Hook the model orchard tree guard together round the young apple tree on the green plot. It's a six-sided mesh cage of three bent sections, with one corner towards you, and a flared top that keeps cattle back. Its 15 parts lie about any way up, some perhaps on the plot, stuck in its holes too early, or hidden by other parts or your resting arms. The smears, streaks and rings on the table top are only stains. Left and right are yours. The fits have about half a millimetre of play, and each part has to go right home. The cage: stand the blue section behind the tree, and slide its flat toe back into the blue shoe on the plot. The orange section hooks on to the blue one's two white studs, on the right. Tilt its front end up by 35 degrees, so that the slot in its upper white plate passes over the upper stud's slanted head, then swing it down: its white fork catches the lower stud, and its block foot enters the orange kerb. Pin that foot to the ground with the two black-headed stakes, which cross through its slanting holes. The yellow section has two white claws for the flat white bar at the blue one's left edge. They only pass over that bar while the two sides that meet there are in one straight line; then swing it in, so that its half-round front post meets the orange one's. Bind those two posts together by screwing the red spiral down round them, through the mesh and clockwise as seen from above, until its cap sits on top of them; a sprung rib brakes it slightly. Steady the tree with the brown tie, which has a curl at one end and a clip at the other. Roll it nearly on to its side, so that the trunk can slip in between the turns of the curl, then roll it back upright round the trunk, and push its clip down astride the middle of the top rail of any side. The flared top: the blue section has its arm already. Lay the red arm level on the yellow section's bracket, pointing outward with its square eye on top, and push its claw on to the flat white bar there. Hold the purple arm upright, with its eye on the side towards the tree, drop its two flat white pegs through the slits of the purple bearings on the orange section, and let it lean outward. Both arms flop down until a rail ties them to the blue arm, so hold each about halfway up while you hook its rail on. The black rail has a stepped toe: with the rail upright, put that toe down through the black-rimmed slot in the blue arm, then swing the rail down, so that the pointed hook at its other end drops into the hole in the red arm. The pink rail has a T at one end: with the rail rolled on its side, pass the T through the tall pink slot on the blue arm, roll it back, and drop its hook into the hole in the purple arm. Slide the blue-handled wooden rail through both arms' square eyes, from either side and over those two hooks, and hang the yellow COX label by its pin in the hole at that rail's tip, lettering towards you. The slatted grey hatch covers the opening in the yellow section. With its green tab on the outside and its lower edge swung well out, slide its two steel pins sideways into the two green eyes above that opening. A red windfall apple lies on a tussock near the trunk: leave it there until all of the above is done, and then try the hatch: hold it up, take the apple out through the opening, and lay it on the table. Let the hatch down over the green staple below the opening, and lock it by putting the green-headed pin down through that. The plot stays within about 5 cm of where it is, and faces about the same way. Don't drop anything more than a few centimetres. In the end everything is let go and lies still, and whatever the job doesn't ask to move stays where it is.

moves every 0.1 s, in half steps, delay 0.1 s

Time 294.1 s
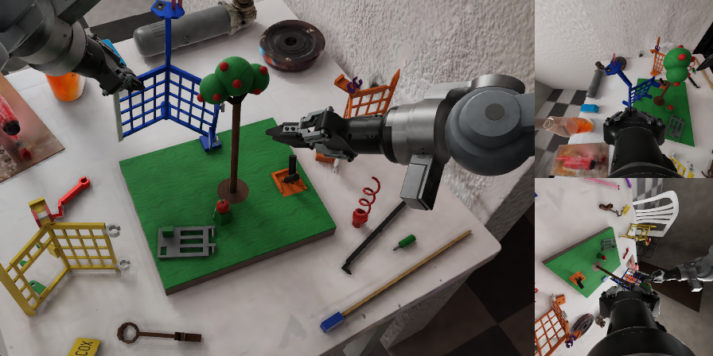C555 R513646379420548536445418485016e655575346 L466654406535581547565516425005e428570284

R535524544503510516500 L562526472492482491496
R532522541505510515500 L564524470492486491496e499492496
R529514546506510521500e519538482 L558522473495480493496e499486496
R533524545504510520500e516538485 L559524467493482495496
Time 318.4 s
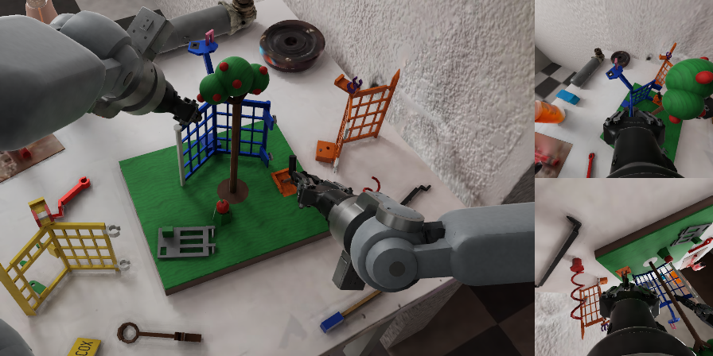C555 R529689392469555577406468485014e640630338 L487669405534582546582499442013e443556297

R500488500 L502516487
R502486500 L502518487
R502484500 L502518487
R500488500 L502518487
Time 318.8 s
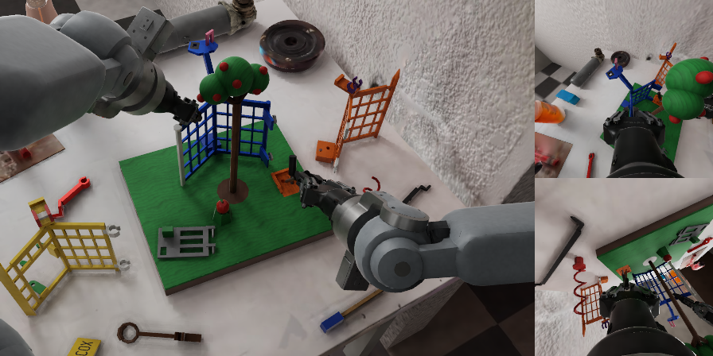C555 R529687392469555577406468485014e640629338 L487669405534582546582499442013e443556297

R498492502 L502516487
R498494502 L502516487
R498494502e501506494 L502518487
R496494503 L502518487
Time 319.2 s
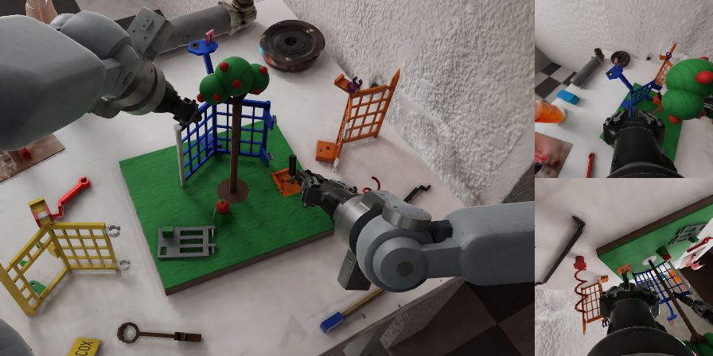C555 R529686392469555577406468485014e641629338 L487669405534582546582499442013e443556297

L502518487
L502518487
L502516487
L502516487
L502518487
L502518487
L502518487
L502518487496500501512
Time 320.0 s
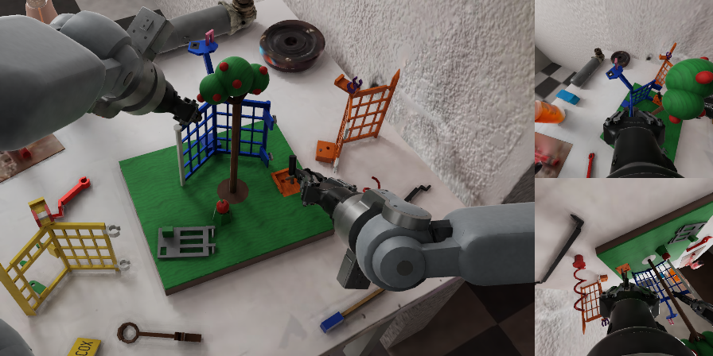C555 R529686392469555577407468485014e641630337 L487669405534582546582499442013e443556297

L502516487496500501512
L504518487496502501509
L507518484
L509518482
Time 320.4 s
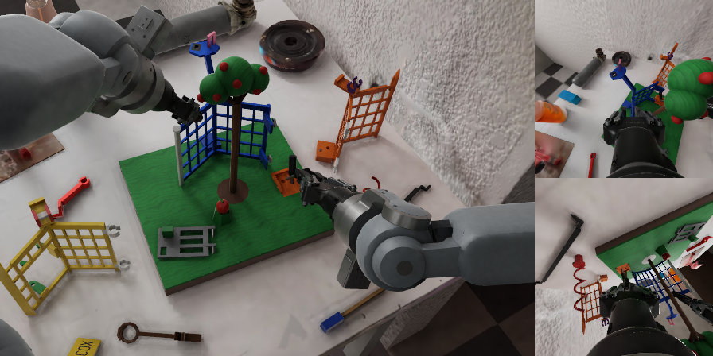C555 R529686392469555577407468485014e641630337 L486669406533582547582500443024e443556297

L509520482
L509520482
L509520482
L509520482
L509520482
L507516484
L506510489
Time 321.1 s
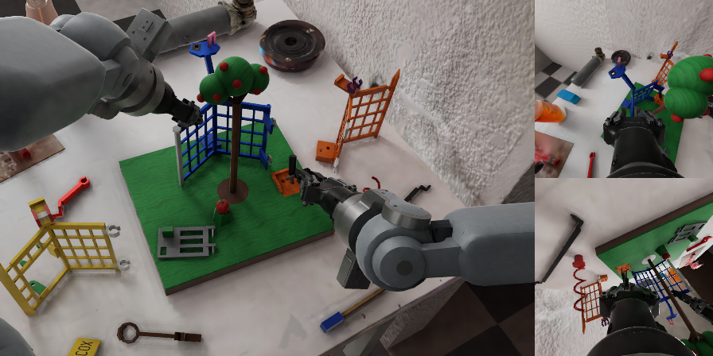C555 R529686392469555577407468485014e641630337 L486670405533583545582499442024e443556297

L505506493
L503506495
L503506495
L503504495
L501504496
L501504496
L501504496
L501504496
L501504496
L501502496
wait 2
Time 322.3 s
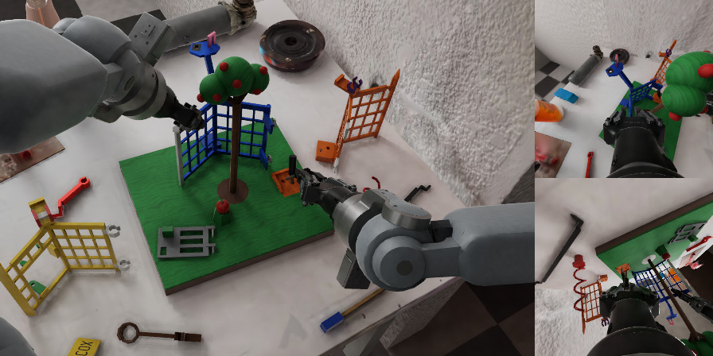C555 R529686392469555577407468485014e641630337 L487671404534583545581498442024e443556297

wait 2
R504488487494502503490
R507474472487504505490
R499476462475506509490
R486484458468506514490
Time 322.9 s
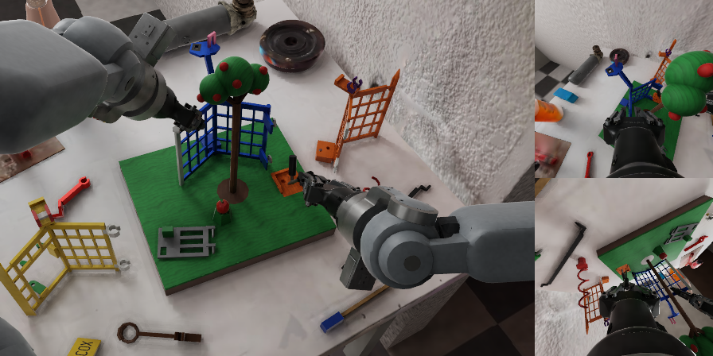C555 R530684387469562572407464492014e642629337 L487671404534583544581498442024e443556297

R484488460468508514490
R484490460468510514490
R482494459466510514490
R484498458466508514490
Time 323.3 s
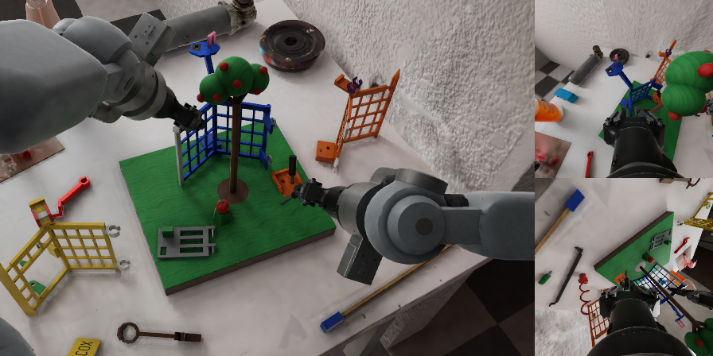C555 R527683378466575557412454508014e641630337 L487671404534583545581498442024e443556297

R486502458466508512490
R486504458466508512490
R484504458466510512490
R486508460464510513490
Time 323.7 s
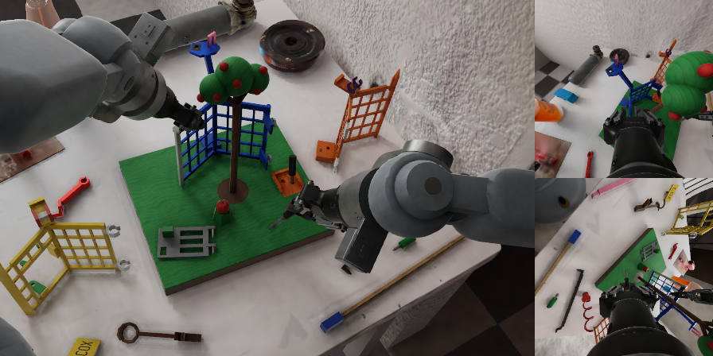C555 R523685367461585535418451528014e641632335 L487671404534583545581498442024e443556297

R486508460464510515490
R487508462466510514490
R488510459466510512490
R488512459466510512490e506506491
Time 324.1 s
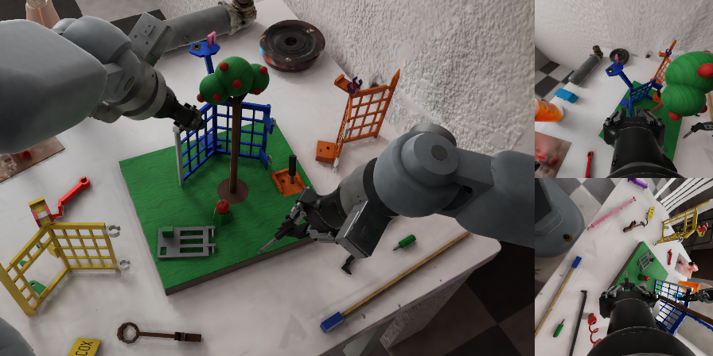C555 R520686359455587518424452544014e642634333 L487671404534583545581498442024e443556297

R486514460464510513490e506508489
R491518461465508510490
R489518461466508512490
R488518457464510513490
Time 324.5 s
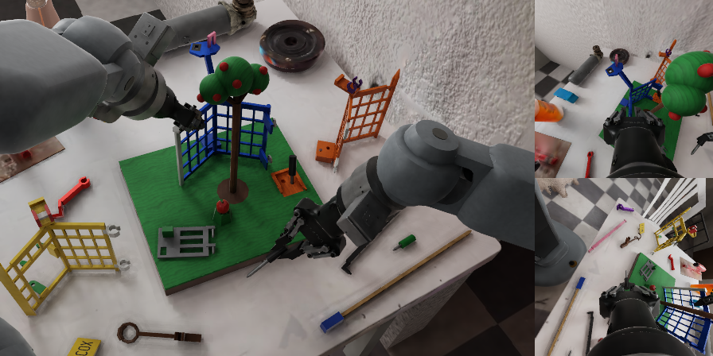C555 R517689350447585498432458560014e643637329 L487671404534583545581498442024e443556297

R488520459464510513490
R486520458464510513490
R488520457463510511490
R488520457464508513490
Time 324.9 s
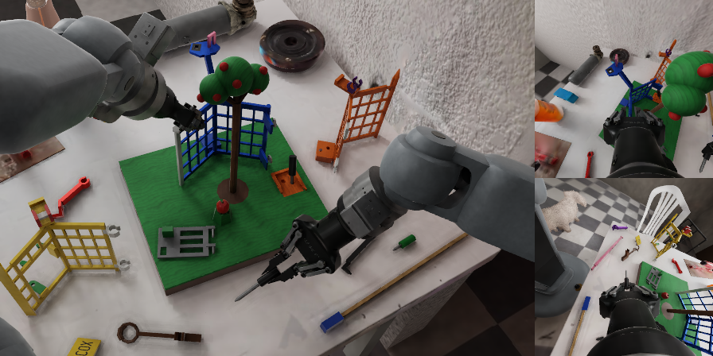C555 R514692342439577481440471575014e643641323 L487671404534583545581498442024e443556297

R486524458464508513490
R488528457463510511490
R488528457464510513490
R488530457464510513490
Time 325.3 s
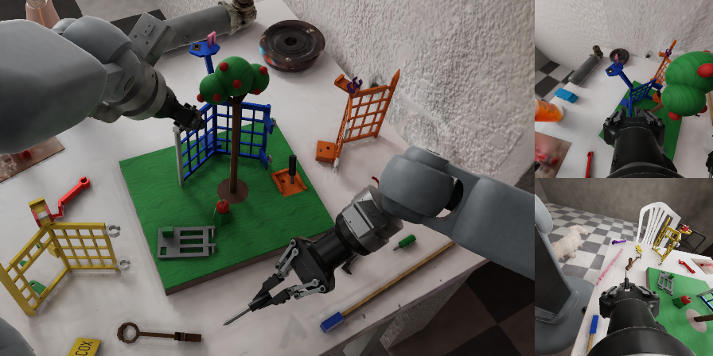C555 R511696333430563466447486584014e643646317 L487671404534583545581498442024e443556297

R493522475479506506490
R494520479483504505490
R492514477481506508490
R495524474479506506490
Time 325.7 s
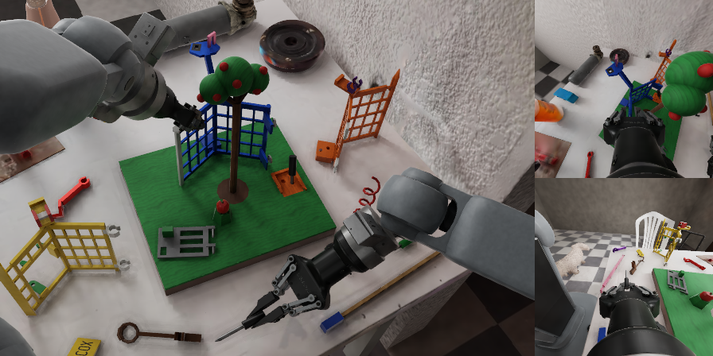C555 R510701327425554460452497587014e641649311 L487671404534583545581498442024e443556297

R495512485487502505490e490514479
R499514496e491512485
R500514500
R502516498
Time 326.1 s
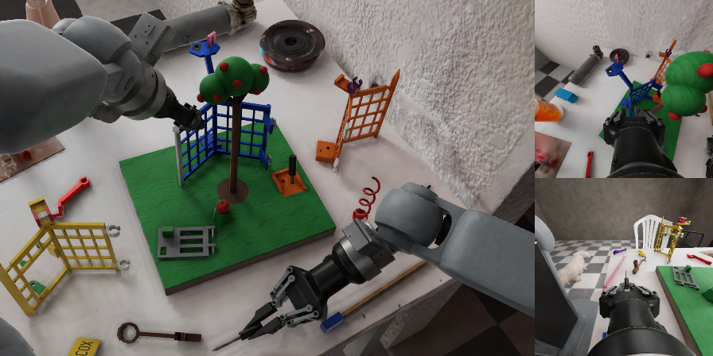C555 R509704326424550458453501588014e640652308 L487671404534583545581498442024e443556297

R500512498
R499512496
R499508496
R499508496
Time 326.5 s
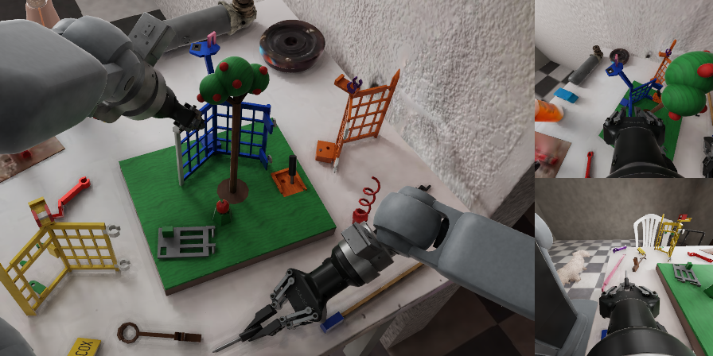C555 R509706326424550459453501588014e639652308 L487671404534583545581498442024e443556297

R499510496
R499510496
R501506496
R501502496
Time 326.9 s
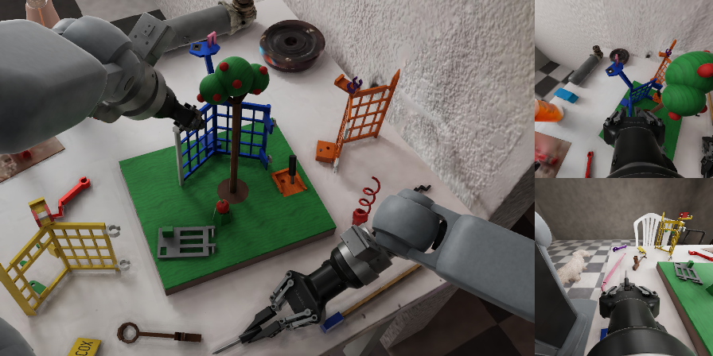C555 R509707326424550458453501588014e639652308 L487671404534583545581498442024e443556297

hold
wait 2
R500500498500500500516
R500500500500500500516
R500500500500500500514
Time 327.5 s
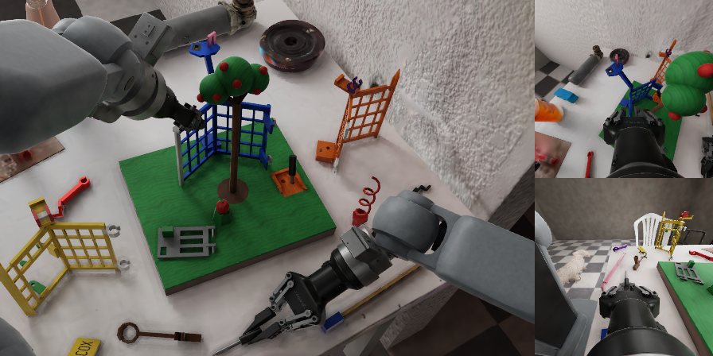C555 R509707326424550458453501588025e639652308 L487671404534583545581498442024e443556297

hold
hold
hold
hold
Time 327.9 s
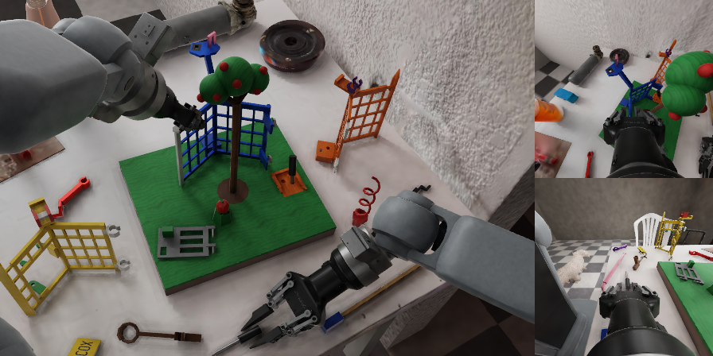C555 R509707326424550458453501588028e640652308 L487671404534583545581498442024e443556297

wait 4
R518488509
R538474519
R543470533508498499500
R536470538513494495500
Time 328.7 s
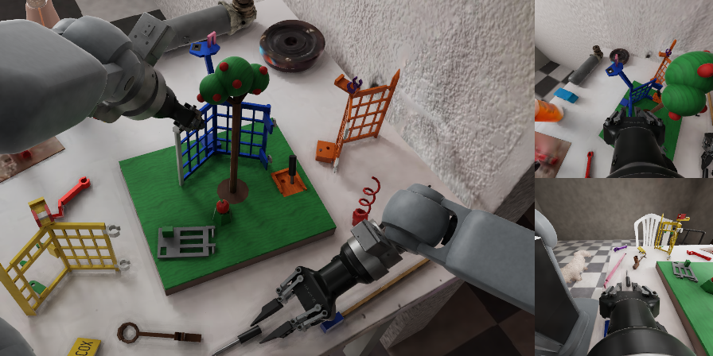C555 R516704329425552459451500587029e642649311 L487671404534583545581498442024e443556297

R520474543521486492500
R510478553528482489500
R503478550532480488500
R505478548532480488500
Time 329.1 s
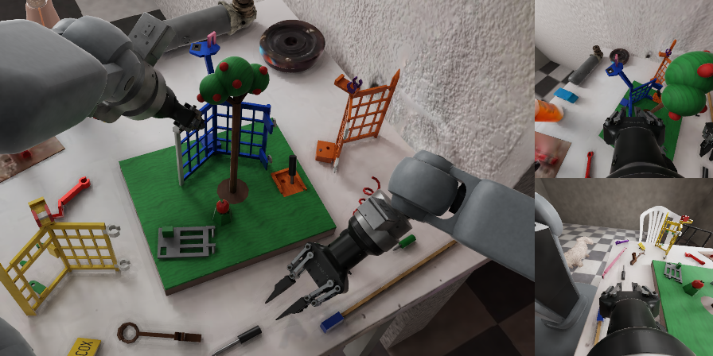C555 R519701339435566461440488579029e642645318 L487671404534583545581498442024e443556297

R505478548532480488500
R505480550530480488500
R505480548531480490500
R505480548533480490500e490458557
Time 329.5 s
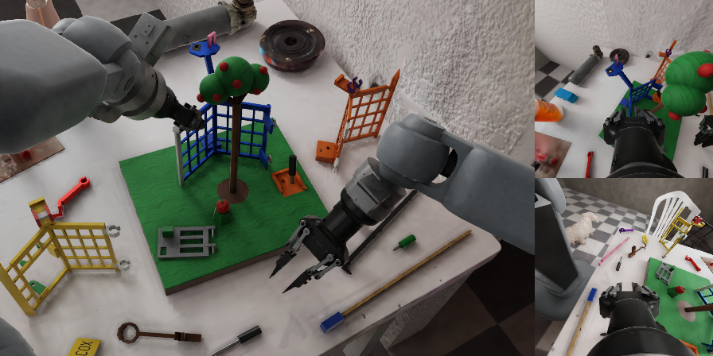C555 R521698348445578468430478568029e639640327 L487671404534583545581498442024e443556297

R504480546530480488500e491454559
R508480551532480486500
R507480550532480486500
R502478546530478488500
